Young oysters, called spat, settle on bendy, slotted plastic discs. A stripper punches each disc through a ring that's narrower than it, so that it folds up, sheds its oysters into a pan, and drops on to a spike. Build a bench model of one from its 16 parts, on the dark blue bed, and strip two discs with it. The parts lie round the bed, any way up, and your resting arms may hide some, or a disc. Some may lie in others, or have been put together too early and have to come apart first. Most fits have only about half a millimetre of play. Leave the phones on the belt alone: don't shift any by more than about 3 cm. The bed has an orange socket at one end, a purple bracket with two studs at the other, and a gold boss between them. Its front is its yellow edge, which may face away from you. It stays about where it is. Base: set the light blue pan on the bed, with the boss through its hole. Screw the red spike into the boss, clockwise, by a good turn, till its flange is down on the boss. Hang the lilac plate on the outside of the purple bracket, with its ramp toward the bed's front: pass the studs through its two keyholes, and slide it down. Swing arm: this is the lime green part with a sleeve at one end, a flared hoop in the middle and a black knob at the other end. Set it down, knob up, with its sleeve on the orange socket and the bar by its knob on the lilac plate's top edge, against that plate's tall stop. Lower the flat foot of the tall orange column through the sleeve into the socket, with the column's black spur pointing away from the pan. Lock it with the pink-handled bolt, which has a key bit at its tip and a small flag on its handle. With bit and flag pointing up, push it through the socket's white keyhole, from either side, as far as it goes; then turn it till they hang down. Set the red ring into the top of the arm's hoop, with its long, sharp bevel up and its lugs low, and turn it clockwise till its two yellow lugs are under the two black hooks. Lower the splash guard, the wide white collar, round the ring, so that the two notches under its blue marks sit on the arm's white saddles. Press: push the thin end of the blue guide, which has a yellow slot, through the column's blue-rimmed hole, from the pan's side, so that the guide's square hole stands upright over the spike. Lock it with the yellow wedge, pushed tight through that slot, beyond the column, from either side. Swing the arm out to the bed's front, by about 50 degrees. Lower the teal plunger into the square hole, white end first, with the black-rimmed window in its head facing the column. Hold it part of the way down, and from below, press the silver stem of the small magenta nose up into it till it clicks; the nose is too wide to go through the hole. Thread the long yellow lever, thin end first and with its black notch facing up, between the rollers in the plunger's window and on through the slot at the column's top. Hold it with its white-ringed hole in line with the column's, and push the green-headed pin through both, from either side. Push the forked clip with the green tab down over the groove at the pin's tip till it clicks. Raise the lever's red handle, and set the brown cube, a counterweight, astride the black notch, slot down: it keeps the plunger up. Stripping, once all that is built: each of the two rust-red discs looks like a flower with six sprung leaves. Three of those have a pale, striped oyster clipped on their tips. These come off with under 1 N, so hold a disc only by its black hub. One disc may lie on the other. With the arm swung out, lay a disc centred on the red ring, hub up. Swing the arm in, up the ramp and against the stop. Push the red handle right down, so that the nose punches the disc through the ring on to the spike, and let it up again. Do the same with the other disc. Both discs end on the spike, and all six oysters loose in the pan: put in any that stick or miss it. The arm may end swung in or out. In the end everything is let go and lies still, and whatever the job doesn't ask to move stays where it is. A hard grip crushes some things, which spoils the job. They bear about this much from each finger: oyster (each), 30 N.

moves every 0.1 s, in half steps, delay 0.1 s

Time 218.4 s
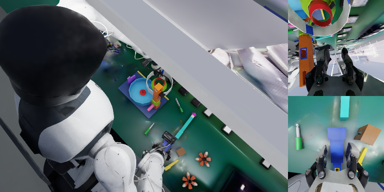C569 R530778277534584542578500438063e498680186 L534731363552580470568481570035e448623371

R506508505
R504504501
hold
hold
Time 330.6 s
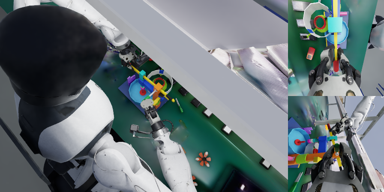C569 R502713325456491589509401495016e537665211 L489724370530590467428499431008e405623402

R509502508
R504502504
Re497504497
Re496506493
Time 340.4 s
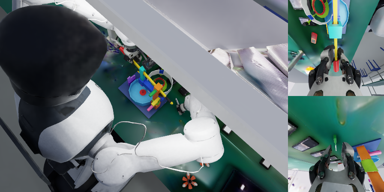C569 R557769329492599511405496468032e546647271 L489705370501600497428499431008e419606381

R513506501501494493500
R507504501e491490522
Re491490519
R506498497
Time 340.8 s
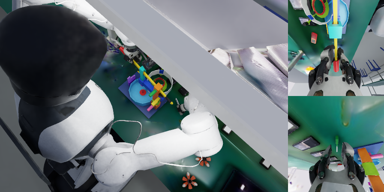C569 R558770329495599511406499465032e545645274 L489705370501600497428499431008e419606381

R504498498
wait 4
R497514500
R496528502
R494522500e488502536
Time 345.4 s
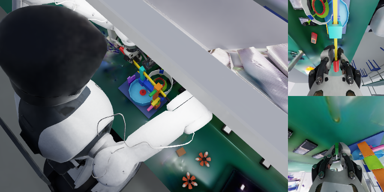C569 R553769331483598513402485487010e536640289 L489705370501600497428499431008e419606381

R485484516501530523491
R486484517501530523491
R485486519501528525491
R488486522501528525491
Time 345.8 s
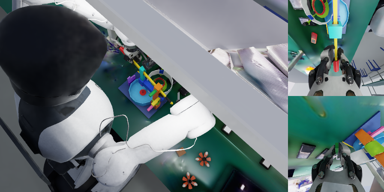C569 R549765334470594519406468508010e539642286 L489705370501600497428499431008e419606381

R489486523499528524491
R490484526498528526491
R491484527499528527491
R494486530499526527491
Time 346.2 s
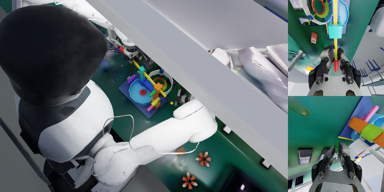C569 R547761339457587525417451527010e541646284 L489705370501600497428499431008e419606381

R494486530497526527491
R497484535497526527491
R498482537498526528491
R500482538498526528491
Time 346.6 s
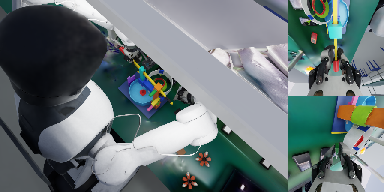C569 R545757346446577533435437542010e543652282 L489705370501600497428499431008e419606381

R503480538497526527491
R504478539497526527491
R506474541498526528491
R506472541498526528491
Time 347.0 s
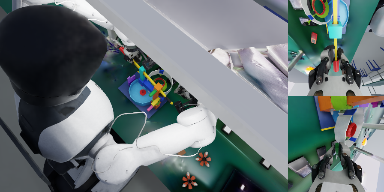C569 R546752355438566542459427554010e544659282 L489705370501600497428499431008e419606381

R508470541497526527491
R507466537495526528491
R504462534495526528491
R499458524494522530491
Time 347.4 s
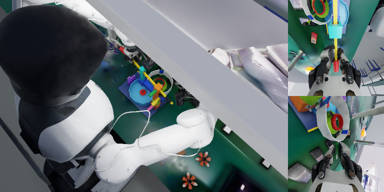C569 R546745363434555552486423563010e545663281 L489705370501600497428499431008e419606381

R495452517494520533491
R492446506491520533491
R484444496488516533491
R478436488488514533491
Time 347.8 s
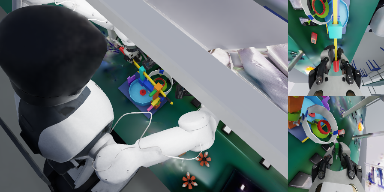C569 R544734364430543558513428568010e546661277 L489705370501600497428499431008e419606381

R474436481487512532491
R469434474486510533491
R468434470484510532491
R466438466481510532491
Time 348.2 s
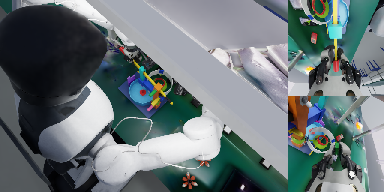C569 R538722360426532559534442574010e548654269 L489705370501600497428499431008e419606381

R466436466481510532491
R466438466483510530491e502472436
R468438467481510529491e501474432
R468434473483512530491
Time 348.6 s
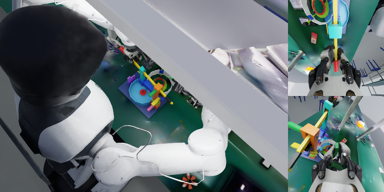C569 R531710353425525561551464578010e548647258 L489705370501600497428499431008e419606381

R468434476483512530491
R469438474481514529491
R471440478481516529491
R473440483484516529491
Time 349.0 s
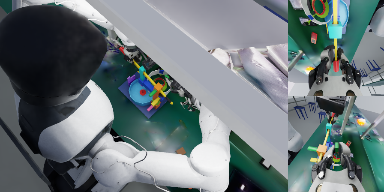C569 R525698348427517566565488575010e546640247 L489705370501600497428499431008e419606381

R474442484484518529491e475448465
R485464489491510516491e481460485
R496490493
hold
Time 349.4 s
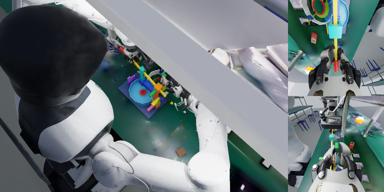C569 R522690346431513571571501570010e543634242 L489705370501600497428499431008e419606381

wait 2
R496502496
R493504493
R494502495
R496502493500500497491
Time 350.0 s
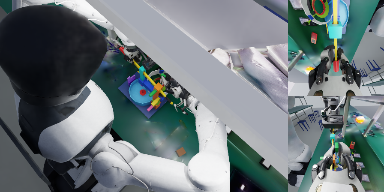C569 R521691346430514570571502570010e543634242 L489705370501600497428499431008e419606381

R494502492e493484502
R494500495e493482507
R497502497
hold
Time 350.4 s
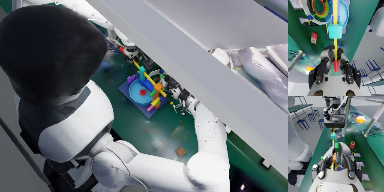C569 R520691345431514571571501570010e542632242 L489705370501600497428499431008e419606381

hold
hold
R500504500
R500508500
R500512500
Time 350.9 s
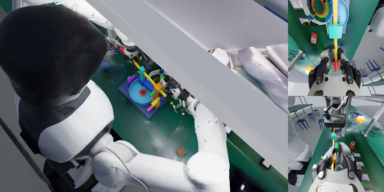C569 R520692344431515570571501570010e542632242 L489705370501600497428499431008e419606381

R500514500
R500514500e500496514
R500512500e499492516
R500512500
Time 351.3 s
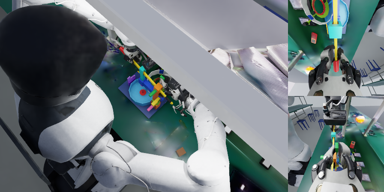C569 R520694344430514570571500570010e543633244 L489705370501600497428499431008e419606381

R500512500
R500512500
R500510500
R500506500
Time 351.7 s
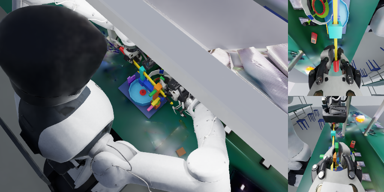C569 R520696344431514571571500570010e543633245 L489705370501600497428499431008e419606381

Re497494506
Re497492506
hold
hold
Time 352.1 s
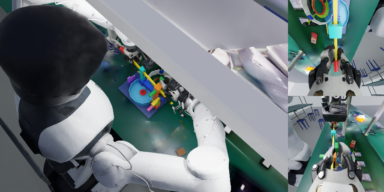C569 R520696344430514570571501570010e543633246 L489705370501600497428499431008e419606381

hold
R500508500500502500491
R500516500
R499522499
R499522499
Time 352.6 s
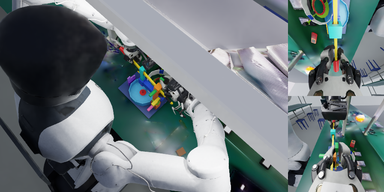C569 R520699344431515571572500569010e543633247 L489705370501600497428499431008e419606381

R500520500
R500516500
R500514500500502500491
R500514500
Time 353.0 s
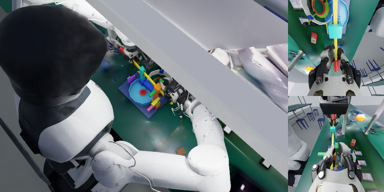C569 R520702344431515571572500569010e544635248 L489705370501600497428499431008e419606381

R499514499e499498513
R499514499e500498514
R499510499
R500508497
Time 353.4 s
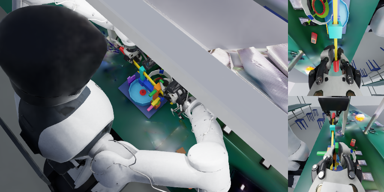C569 R520703344432514572573500569010e544635249 L489705370501600497428499431008e419606381

R499506499
R499506499
R499506499
R499506499
R500506497
R500506497
R499506499
R499506499
R500506497
R500506497
R500506497
R499506499
R499504499
R500500497
R500500497499500499514
R499500499499500499512
R500500500499500501509
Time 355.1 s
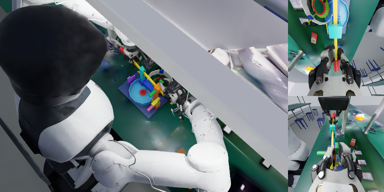C569 R520704344432515572573500569019e544635249 L489705370501600497428499431008e419606381

R500496503
R500496503
R499494501
R499496501
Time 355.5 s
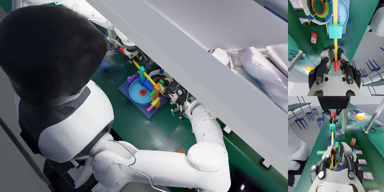C569 R520704344432515572573501569020e544635249 L489705370501600497428499431008e419606381

R519492480
R540490458
R548502443496504493540
R536514438490506488540
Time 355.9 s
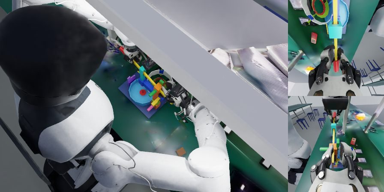C569 R525703337432517571572501569032e543634244 L489705370501600497428499431008e419606381

R529516434487508488534
R518508460493506493515
R517514461493504493506e487480491
R519526447490504490500e485476489
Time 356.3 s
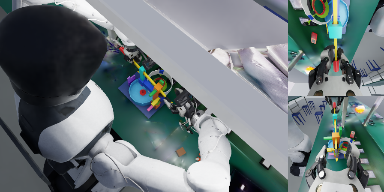C569 R530706327436526572575501566065e540631236 L489705370501600497428499431008e419606381

R526532437487506488500
R517518461493504493500
R516520463493504493500
R520530450488504489500
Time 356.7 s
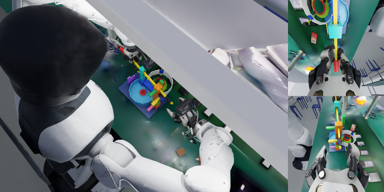C569 R533712317440536572577500564065e538628234 L489705370501600497428499431008e419606381

R525536438485506489500e486482495
R516520463493504493500e492484503
R514526464490504493500
R518536451487504491500
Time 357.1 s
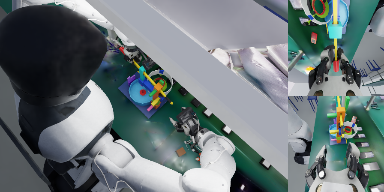C569 R537717308445545570579500562065e536626232 L489705370501600497428499431008e419606381

R522544441485504489500
R514526464491504492500
R516526466491504492500
R518536454488504492500
